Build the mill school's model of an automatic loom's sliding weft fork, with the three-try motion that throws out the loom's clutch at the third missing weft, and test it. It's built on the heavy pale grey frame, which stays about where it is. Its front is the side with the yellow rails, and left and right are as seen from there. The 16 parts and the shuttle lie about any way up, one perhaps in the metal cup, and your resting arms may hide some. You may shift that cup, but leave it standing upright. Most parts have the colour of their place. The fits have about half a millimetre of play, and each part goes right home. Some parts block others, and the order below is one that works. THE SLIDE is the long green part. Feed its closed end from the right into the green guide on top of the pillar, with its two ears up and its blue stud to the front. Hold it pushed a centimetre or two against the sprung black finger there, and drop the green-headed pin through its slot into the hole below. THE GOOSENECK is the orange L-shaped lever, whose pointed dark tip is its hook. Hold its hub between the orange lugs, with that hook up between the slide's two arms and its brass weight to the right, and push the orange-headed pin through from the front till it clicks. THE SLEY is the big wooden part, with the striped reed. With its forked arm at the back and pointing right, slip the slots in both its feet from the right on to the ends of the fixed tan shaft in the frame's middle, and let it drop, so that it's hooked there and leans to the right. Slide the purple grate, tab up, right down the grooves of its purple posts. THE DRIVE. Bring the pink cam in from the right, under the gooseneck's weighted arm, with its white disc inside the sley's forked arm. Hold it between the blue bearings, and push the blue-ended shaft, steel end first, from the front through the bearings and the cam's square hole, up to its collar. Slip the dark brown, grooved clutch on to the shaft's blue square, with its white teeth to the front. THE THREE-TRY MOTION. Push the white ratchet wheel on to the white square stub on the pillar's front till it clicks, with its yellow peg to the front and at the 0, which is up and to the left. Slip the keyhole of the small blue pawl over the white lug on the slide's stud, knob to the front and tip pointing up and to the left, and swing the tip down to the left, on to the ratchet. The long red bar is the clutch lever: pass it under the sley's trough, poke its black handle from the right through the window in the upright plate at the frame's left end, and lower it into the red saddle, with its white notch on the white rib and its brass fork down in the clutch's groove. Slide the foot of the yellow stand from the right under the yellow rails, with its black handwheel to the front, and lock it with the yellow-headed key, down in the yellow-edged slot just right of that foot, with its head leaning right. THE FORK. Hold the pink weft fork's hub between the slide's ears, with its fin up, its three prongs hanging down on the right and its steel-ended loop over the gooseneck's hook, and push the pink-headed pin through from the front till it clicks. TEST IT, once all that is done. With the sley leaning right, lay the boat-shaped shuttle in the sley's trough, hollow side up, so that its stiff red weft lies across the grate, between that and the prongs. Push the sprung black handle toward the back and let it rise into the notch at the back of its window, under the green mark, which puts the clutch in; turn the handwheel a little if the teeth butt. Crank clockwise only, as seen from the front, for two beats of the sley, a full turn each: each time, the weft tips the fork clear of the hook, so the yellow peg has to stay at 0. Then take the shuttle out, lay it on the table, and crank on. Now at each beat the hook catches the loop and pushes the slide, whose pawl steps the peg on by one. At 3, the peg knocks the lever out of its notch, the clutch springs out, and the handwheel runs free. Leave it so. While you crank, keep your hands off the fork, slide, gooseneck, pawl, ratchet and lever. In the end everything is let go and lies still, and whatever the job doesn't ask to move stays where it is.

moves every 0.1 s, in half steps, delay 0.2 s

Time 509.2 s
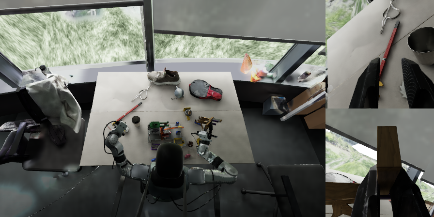C563 R575727347521461590581456462011e593729273 L443750354523543587577547457024e451758282

R437498492517468470491
R437504492515468470491
R439508492515468468491
R439512494513468469491
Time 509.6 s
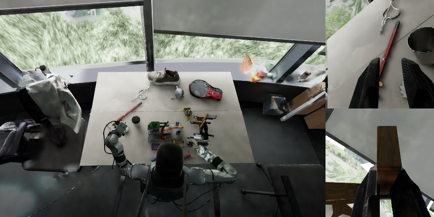C563 R565727346496450587578444472011e593730274 L443750354523543587577547457024e451758282

R439516492511468469491
R441522491509470469491
R441524491507470469491
R441528493507470467491
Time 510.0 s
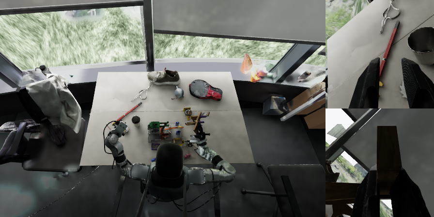C563 R554728345470447579570431481011e592732276 L443750354523543587577547457024e451758282

R443530491505470467491
R443534491505470467491
R443536491503470468491e491516517
R443540493501472466491e490518519
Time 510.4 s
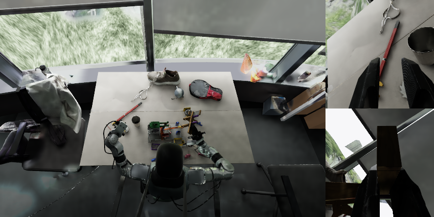C563 R545733343445453569556418489011e591733279 L443750354523543587577547457024e451758282

R445540493503472466491
R447538495503474466491
R445544493501474468491
R449550493497476470491
